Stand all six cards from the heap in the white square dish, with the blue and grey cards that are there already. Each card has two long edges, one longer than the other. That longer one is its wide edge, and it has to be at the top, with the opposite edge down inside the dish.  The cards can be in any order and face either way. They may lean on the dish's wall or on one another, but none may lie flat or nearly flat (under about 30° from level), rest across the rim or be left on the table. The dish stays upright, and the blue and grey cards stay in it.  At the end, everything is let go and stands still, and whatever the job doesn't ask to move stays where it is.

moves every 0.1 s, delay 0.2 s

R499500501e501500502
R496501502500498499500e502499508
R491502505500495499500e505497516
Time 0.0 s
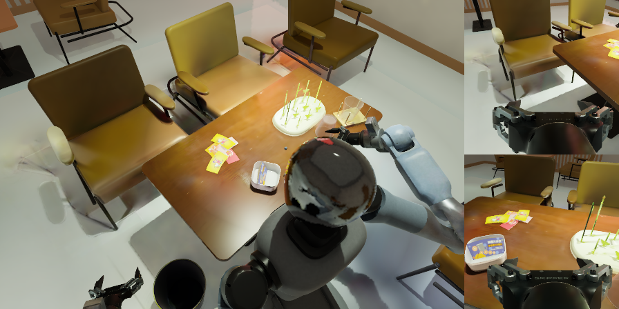C552 R595728449431555547552494585104e676699331 L415730318477561576596502527104e502702206

R487503508500493498500e506495525
R483504510500492497500e507494532
R478505511500490497500e507492539
R474507512499488496500e505490546
R471508514499487495500e503488553
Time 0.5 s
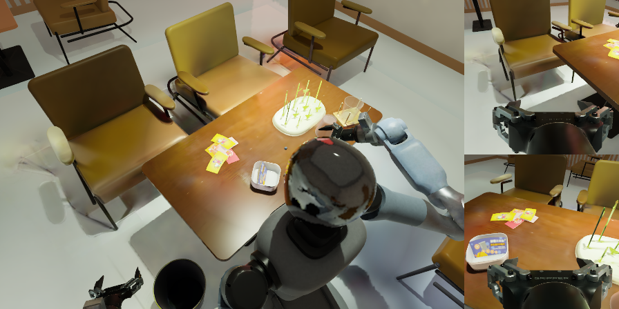C552 R589729452428557539542492590104e678697343 L415730318477561576596502527104e502702206

R467508515500486494500e499486558
R464510514500485494500e495484561
R460511512500483493500e489482565
R458512511501482491500e482480567
R455512511501482491500e475478569
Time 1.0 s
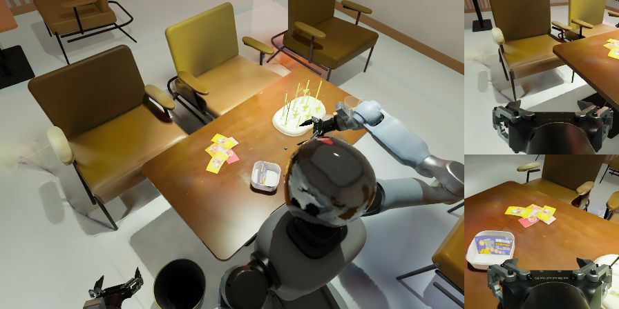C552 R571734458426565519517490598104e677690371 L415730318477561576596502527104e502702206

R453513509501482490500e468476568
R453515507502481489500e461475565
R451515503503481488500e454475562
R451516502503481488500e447474557
R452513500504481488500e441472552
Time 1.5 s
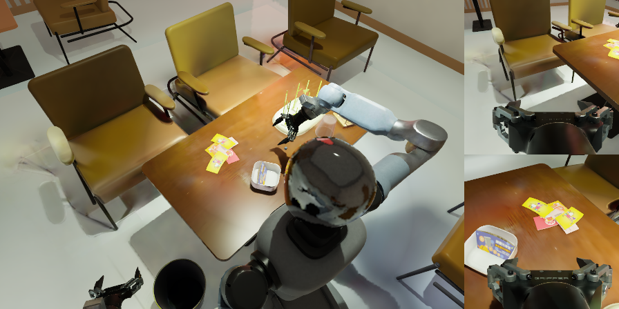C552 R547740461436577497480487597104e661678405 L415730318477561576596502527104e502702206

R453514499505482487500e437474545
R454514496505482487500e433476538
R454513495506482487500e430477532
R457513494507483487500e430478524
R458511492507483488500e430480516
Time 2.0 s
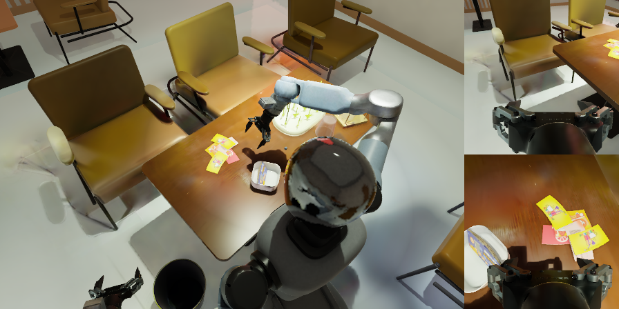C552 R521747459458590485446489583104e630665429 L415730318477561576596502527104e502702206

R460509492507484489500e432482510
R462508492508486490500e435484504
R465507491508487490500e439486499
R469506490507487491500e444488495
R472504491507489492500e450490493
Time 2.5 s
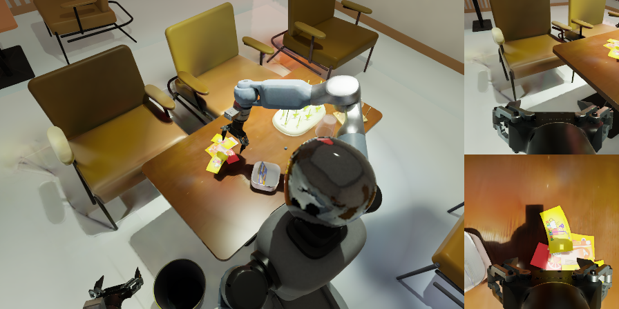C552 R501753453482598488422493563104e596656436 L415730318477561576596502527104e502702206

R476503492506491493500e458492491
R479502493505492495500e465494491
R484502495505493496500e473496492
R489501497504495497500e481497494
R493500498502497498500e488498496
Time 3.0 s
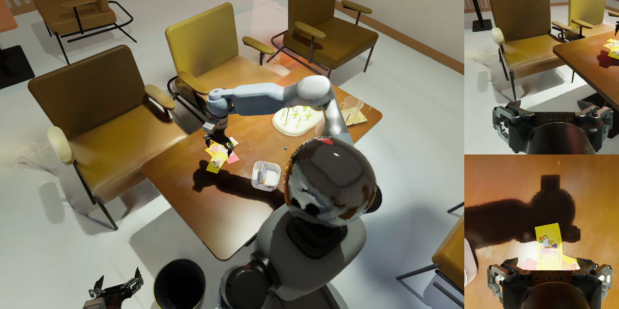C552 R487755448495600496412497547104e573651432 L415730318477561576596502527104e502702206

R498500501e496499498
R501500502
R501500502
hold
hold
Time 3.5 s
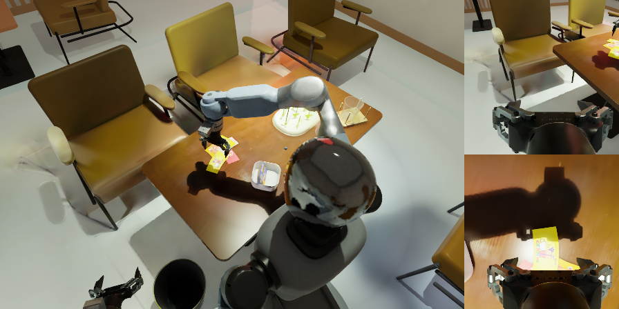C552 R485755447497600499410498544104e568651431 L415730318477561576596502527104e502702206

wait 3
R500515501500500500495
R500530501500500500495
R502527499500500499490 Le500479495
R502526500500500500490 Le500472494
R499531502500500501490 L501503498
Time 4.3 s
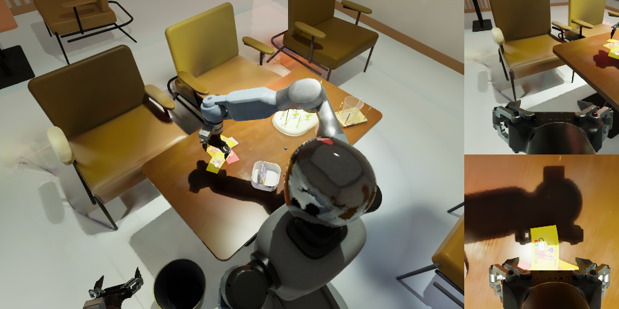C552 R485762448498600499410498543099e567654432 L415730318477560576596502527104e502701206

R502527499499500499490
R502515499499500499492 Le499474496
R498507500500500500495 Le499467495
R499505500500500500490 L500503498
R500503499500500500490
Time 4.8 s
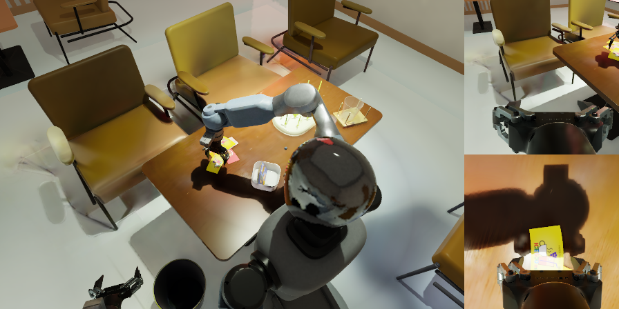C552 R485772448498600499410498543084e566659433 L415730318477560576596502527104e502693205

R500501500500500500490
R500501500500500500490
R500501500500500500490
R500501500500500500490
R500501500500500500490
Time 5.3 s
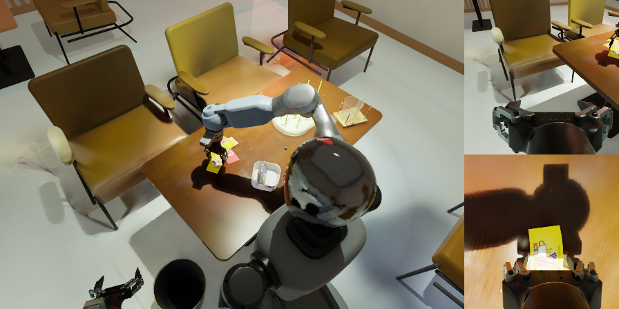C552 R485772448498600499410498543069e565660433 L415730318478561576596502527104e502689204

R500501500500500500490
R500501500500500500490
R500501499500500500490
R501500499500500500495
R501500500500500500495
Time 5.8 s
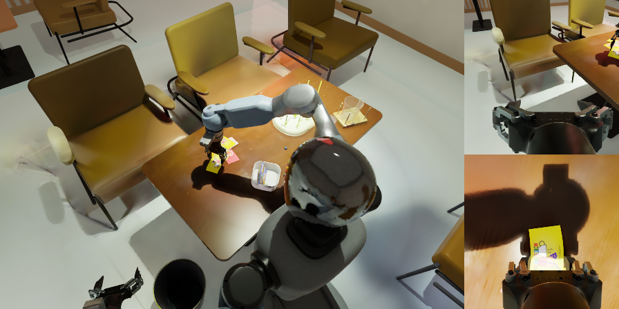C552 R485773448498600499410498543059e565660433 L415730318477561576596502527104e502688204

R500486499500500500495
R500470499500500500505
R498475501 Le499485499
R501481500501496507500 L500500500500500500495e499480499
R508483497502491511500 L501502499499500500495
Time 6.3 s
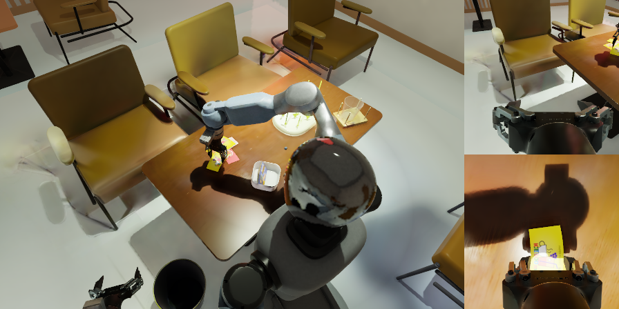C552 R486767448498600499410499543059e568657432 L415730318477560576596502527104e502688204

R512479496504488513500 L501500500500500500490
R511481491504487513500 L500499501500500500490
R514484490503487513500e554497503 L501499501500500500490e498481500
R516485491503488513500e555501501 L501500501500500500490e498479500
R517487490502488513500 L501502499499500500490
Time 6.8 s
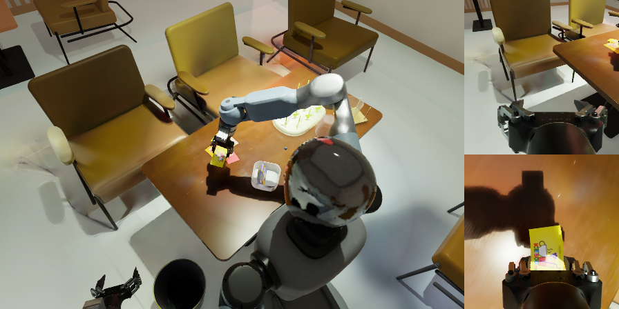C552 R490759448478598503406478527059e588652434 L415730318477561576596502527092e502684204

R517488490503488513500 L500499501500500500490
R519491491503488513500 L500499501501500500490
R519492490503488513500 L500499501501500500490
R512495493501493507500 L500501500500500500490e499489500
R510495494501494506500 L499501499500500500490e499490500
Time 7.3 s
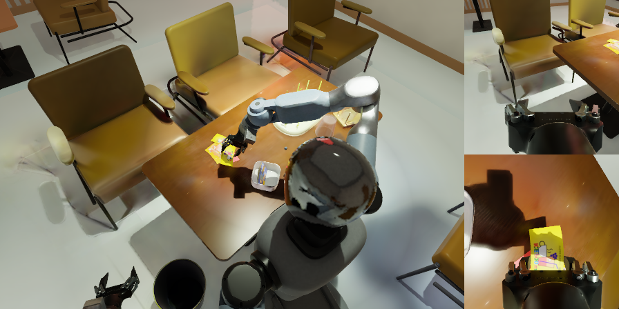C552 R499754446455589502411455504059e614654433 L415730318477561576596502527076e502679204

R509493496502493509500 L500501499500500500490
R513495497502494508500 L500499500500500500490
R507497496501496504500 L500499500500500500490
R504495496501497504500 L500499500500500500490
R505495498501496505500 L500500500500500500490
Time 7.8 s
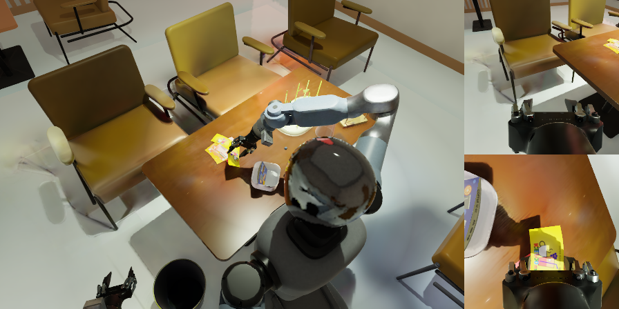C552 R505752444444583499417444493059e629659429 L415730318477561576596502527062e501677204

R506496498501496504500 L500500500500500500490
R504496499501497503500 L500500500500500500490
R504496498501498503500 L500500500500500500490
R504496499501498504500 L500500500500500500490
R504496498501497504500 L500500500500500500490
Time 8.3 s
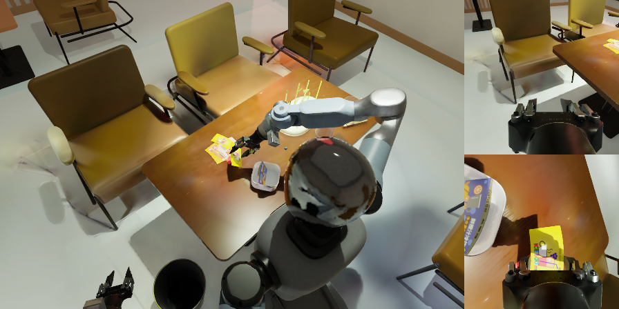C552 R507751443439579497422439487059e635662426 L415730318477561576596502527044e501677204

R503497499500498502500 L500500500500500500491
R501498499 L500500500500500500494
hold
R500498501
R500498501
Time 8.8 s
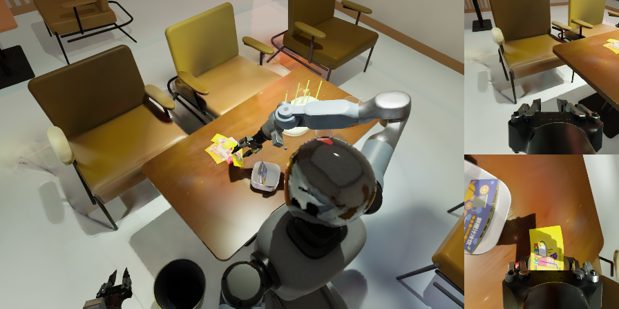C552 R509750442436577495424436484059e639663425 L415730318477561576596502527031e501677204

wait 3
L499499503e497500500
L498496513502501500500e490501501
L498493526504503501500e480501502
L498489539507504501500e471502504
L499487550508504500500e462503507
L502484561509505499500e454503510
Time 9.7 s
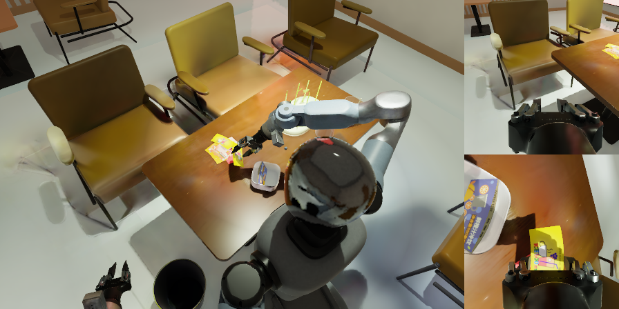C552 R509750443436577495425436484059e639663425 L414728325478557579597502525030e495677205

L507480570511506498500e448504515
L511479575512506497500e444504521
L517480578512505495500e441504527
L523480581511505493500e439503534
L531483582509505491500e438503542
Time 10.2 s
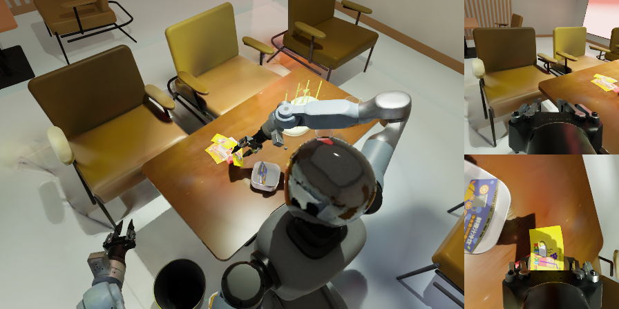C552 R509750443436577495425436484059e639663425 L416718359486541590598494518030e470678213

L537486581507504490500e440503549
L545491578505504488500e444503555
L553497573503504487500e448502561
L558505567500503487500e454502566
L564512560496504486500e460501570
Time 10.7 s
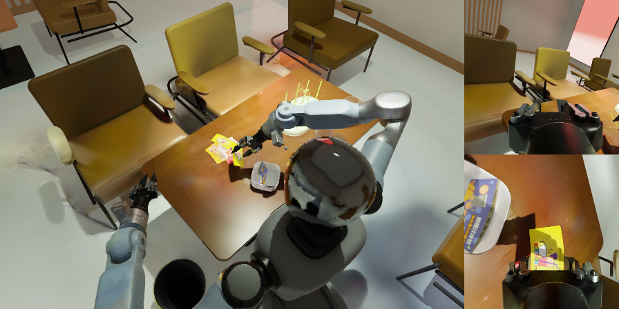C552 R509750443436577495425436484059e639663425 L432710399497530595596474511030e441680236

L569517552493504487500e467499572
L570521543491503489500e475499572
L573526533489504490500e482499571
L572529523488504491500e489499567
L568530514487503493500e494498563
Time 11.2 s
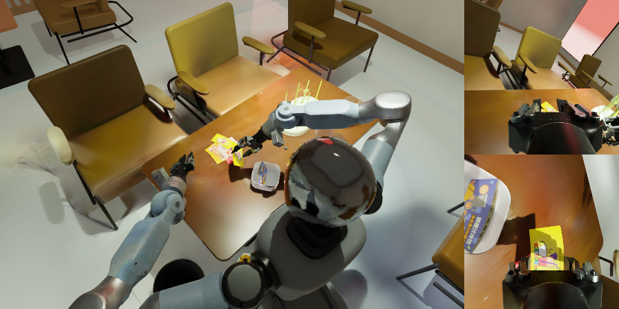C552 R509750443436577495425436484059e639663425 L463719426508540591587453513030e423680271

L564530506487504495500e499498558
L557527500488504497500e502498551
L547524496489503498500e504498543
L539519494491503499500e505498535
L528514494493502500500e504498525
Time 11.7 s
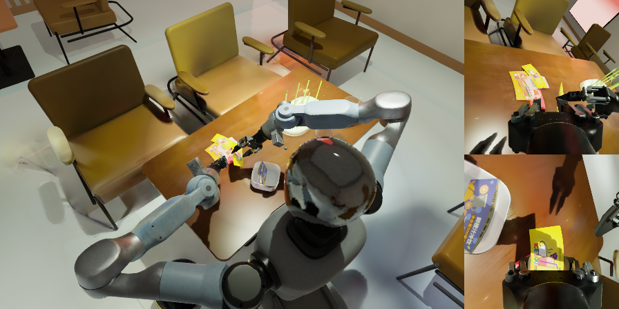C552 R509750443436577495425436484059e639663425 L494735431517558579582447521030e421680300

L516508496496501500500e503499515
L507502499e501499506
hold
hold
hold
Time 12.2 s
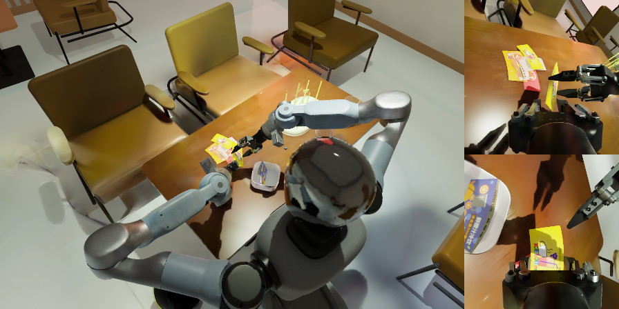C552 R509750443436577495425436484059e639663425 L504740430520565574582448524030e423680309

hold
L501502502502503497500
L502504505504505494500
L497508506504505493500
L498509506504505493500
L497509507504504494500
L499509506504504494500
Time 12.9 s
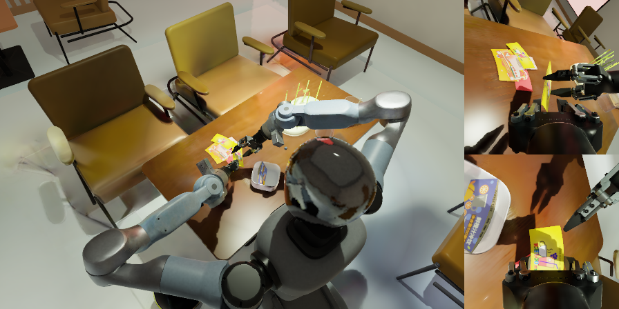C552 R509750443436577495425436484059e639663425 L506740432531558576579440514030e422682306

L499509506505505494500
L498510506505505494500e500501500
L499511508504504495500e501498507
L501509511503503496500
L501504508502502498470
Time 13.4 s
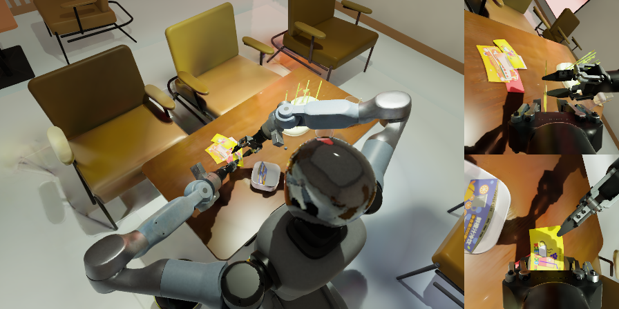C552 R509750443436577495425436484059e639663425 L507743435544546577572431500030e422686304

L499504503500500500470
L500502500500500500480
R500501500501500500490
hold
R500500500500500500504
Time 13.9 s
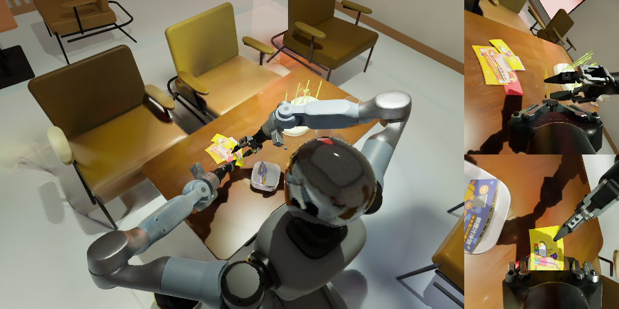C552 R509750443436577495425436484059e639663425 L508744437547543577570429497002e422687306

hold
R501500500500500500518
R501499500500500500518
R509488500500500500514 Le500490504
R518478500 Le500488505
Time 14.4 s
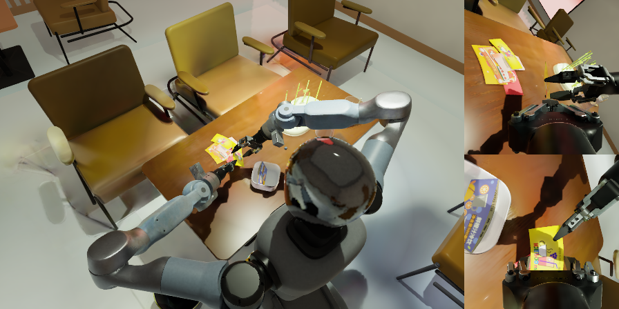C552 R509750443436577496425436484067e639663424 L508745437547543577570429497001e422687306

R507481514505495498500 L499498501
R494491527510489496500 L499498501
R486498536512488494500
R485503537512489493500
R483506534512488493500 L512496493499503506499
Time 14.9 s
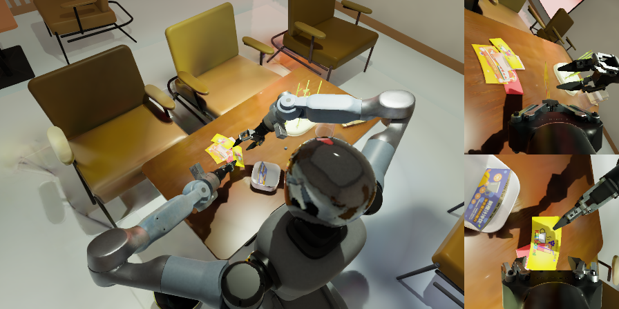C552 R511744449440580496424442471076e638661424 L508745437547543577570429497001e422684308

R482508533511488493500 L524492486499506512499e502477512
R482510532511489493500 L535485482499508513499
R482511532512489494500 L533486481499508514499
R482513530512488494500 L533486480499508514499
R482515529511488493500e458491507 L533487481499508513499
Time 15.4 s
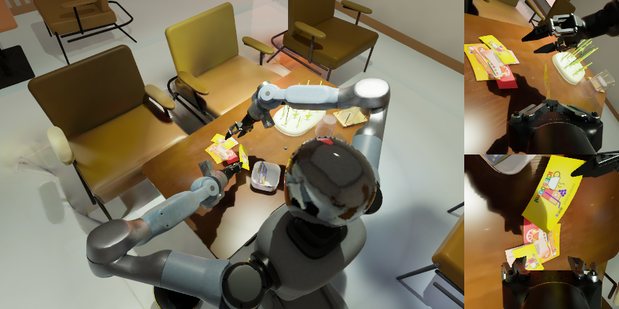C552 R502747466451587502428461443076e619655432 L516742432545552573580441494001e423677312

R489509517506494496500e471488502 L522491488499505507499
R494509517506495496500 L519494490500505507499
R492511519507494496500 L518498489499505509499
R490514516507493495500 L522496487499506508499
R496509510504496497500e480490498 L512497493500503504499
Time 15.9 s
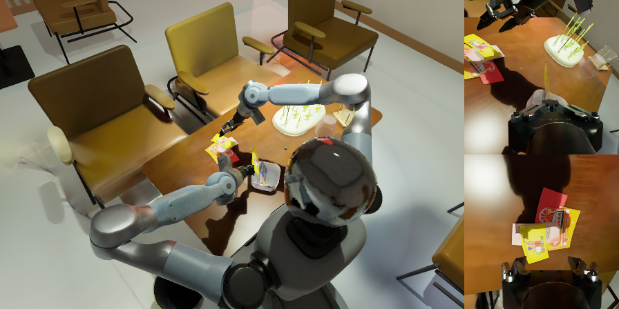C552 R495753477457590509436477427076e604652434 L528739425541562567589456487001e426668319

R498508507503497498500e481486496 L509501494500502504499
R499507510504497497500 L509504494499502505499
R498508509504497497500 L511503493499503504499
R498507506503497498500 L508503495500502503499
R499508504502498499500e485491496 L506503496500502503499
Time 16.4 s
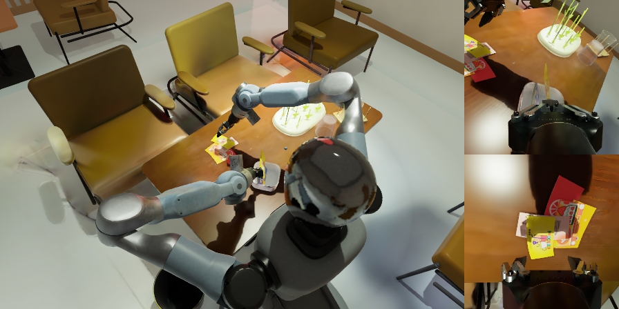C552 R492757482461591513441486420076e594649434 L535739421538566564592464482001e429664325

R499506504502498499500e483488495 L505502496500502503499
R500504505502498498500 L504502497
R500503506502499499500 L505502497500501502499
R499504505502499499500 L504503497499501502499
R500505503501498499500e485492495 L504502497499501502499
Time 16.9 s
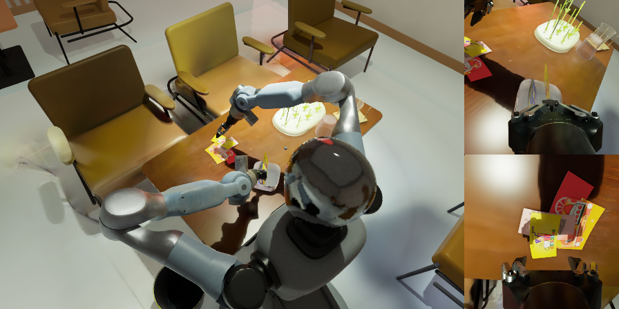C552 R491759484462591515444491417076e588647433 L538740420537568563593468480001e431663329

R500503501e487491495 L502501498
R502500504
R501500502
hold
hold
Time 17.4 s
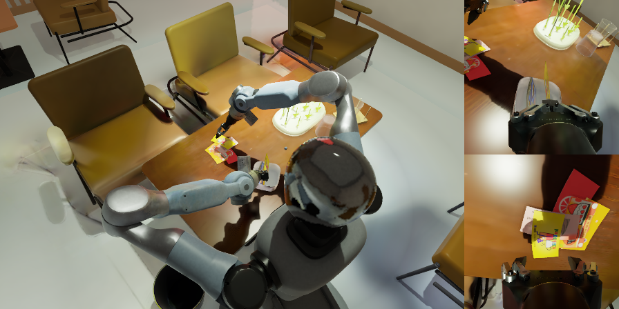C552 R490761485463592515446492416076e584645432 L539741419536569562593470480001e432662330

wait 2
L502505502501502500505
L504509505502503500500
R499513500 L502523504
R498525500e483506500 L500534501
R499533499e480509501 L499541498
R501521501 L499528499
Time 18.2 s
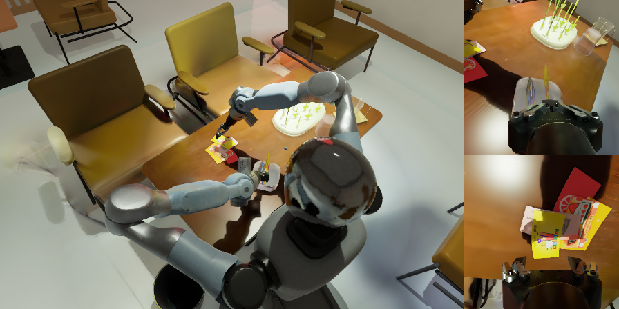C552 R490762485462591516446492416076e584646432 L540744421538568563593471476001e433664332

R501511501 L499518500
R499506501 L500512501
R499504501500500500495 L500510500500500500514
R500502500500500500495e495498498 L500505500500500500510
R499499501501500500490e496497498 L500501501500500499507
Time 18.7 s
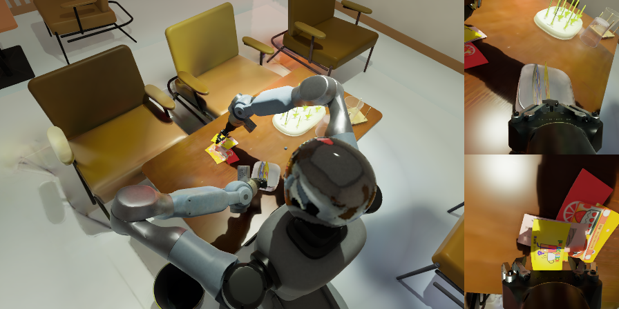C552 R490772485463592515446492416075e579649433 L540757420538568563593471476003e433671335

R500499501501500499490
R499499500500500500490
R499499499500500500490
R499499500500500500490
R500499501500500500490
